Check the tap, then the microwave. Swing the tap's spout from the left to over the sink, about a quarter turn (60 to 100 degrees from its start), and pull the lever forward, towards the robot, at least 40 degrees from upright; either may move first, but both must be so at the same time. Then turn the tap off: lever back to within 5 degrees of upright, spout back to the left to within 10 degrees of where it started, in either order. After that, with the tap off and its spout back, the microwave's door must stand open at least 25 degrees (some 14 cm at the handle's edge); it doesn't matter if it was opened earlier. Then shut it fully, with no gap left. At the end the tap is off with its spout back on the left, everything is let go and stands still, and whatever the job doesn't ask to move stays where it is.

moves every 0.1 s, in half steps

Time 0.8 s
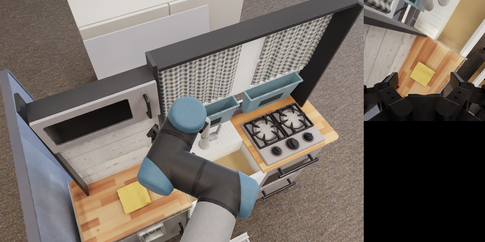C557 R487688341480596518579527445085

R647574645524566549500
R640574645524564549500
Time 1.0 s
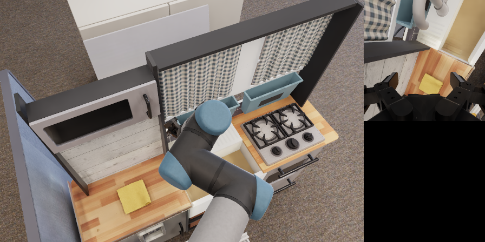C557 R496692350473593526567537436085

R634574644521564549500
R598586632518552541500
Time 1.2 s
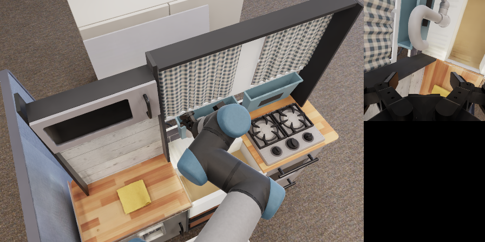C557 R506697361467587537551549429085

R565598621514540532500
R524606599508526521500
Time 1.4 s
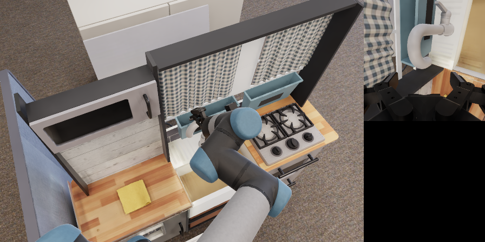C557 R511701367465584542542554427085

R495608581504516512500
R478596561500508507500
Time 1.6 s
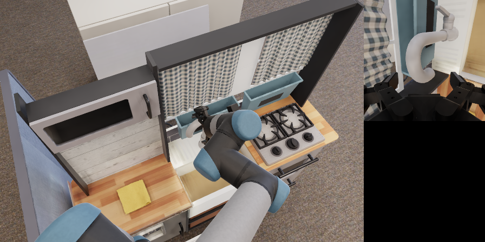C557 R512708374465582546536557426085

R472582546
R478560524
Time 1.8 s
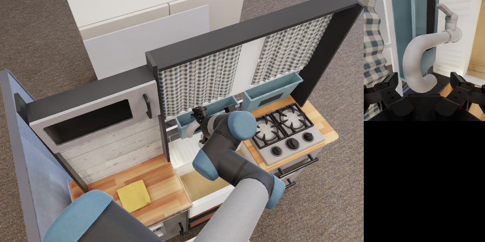C557 R510713377464581546535557426085

R486540508
R498524487
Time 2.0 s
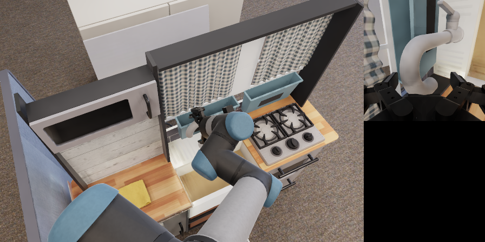C557 R510715378464581546534557426085

R507516470
R520510450
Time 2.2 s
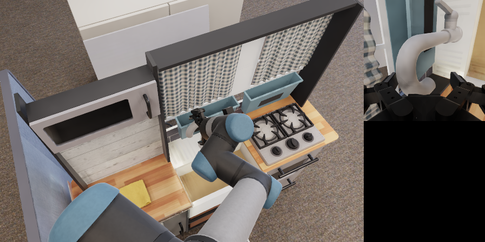C557 R510716377464581546534557426085

R531508435
R546506428
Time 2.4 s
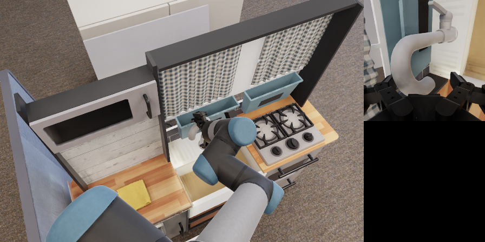C557 R512717374464581546534557425085

R558504427
R565504440
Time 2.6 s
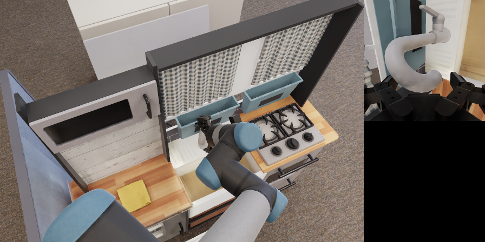C557 R514717371464581546534557425085

R567504453
R552504469
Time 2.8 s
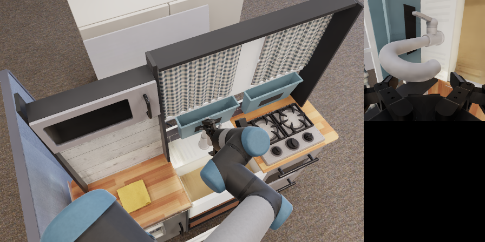C557 R519717367464581546534557425085

R533504481
R517502490
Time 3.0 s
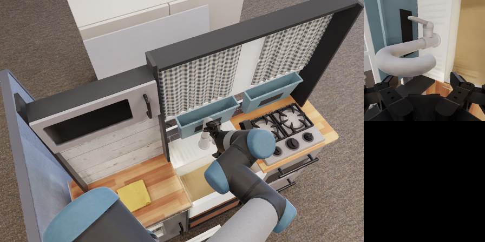C557 R522717365464581546534557425085

R508500494
R503500498
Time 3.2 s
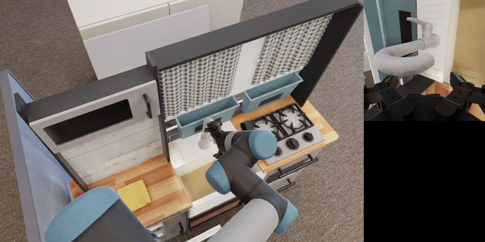C557 R523717365464581546534557425085

hold
hold
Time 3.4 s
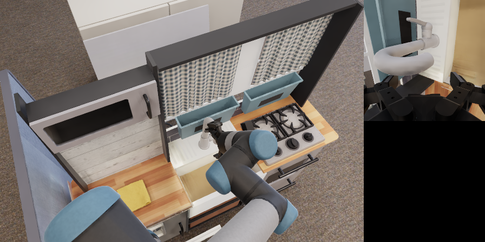C557 R523717365464581545534557425085

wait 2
R503482488
R508466477
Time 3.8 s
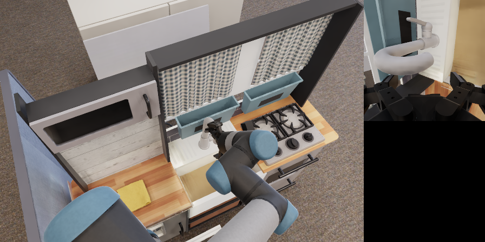C557 R523717365464581545534557425085

R520454473504500502500
R531448472507500502500
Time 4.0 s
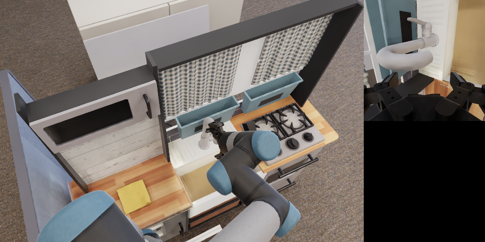C557 R524714363463581546534557425085

R552464494519500509500
R574480515532500513500
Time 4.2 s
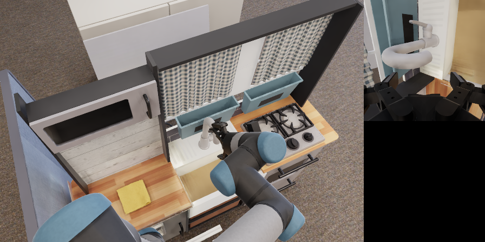C557 R525712362463580547534559426085

R593510548540500517500
R605534574545500521500
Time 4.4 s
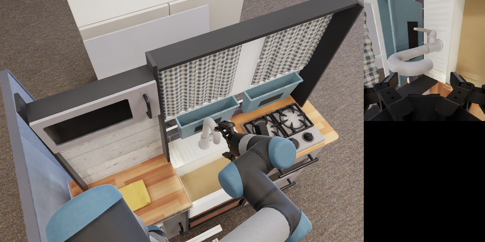C557 R531711364460574554531567432085

R592566601536500515500
R575588618526500511500
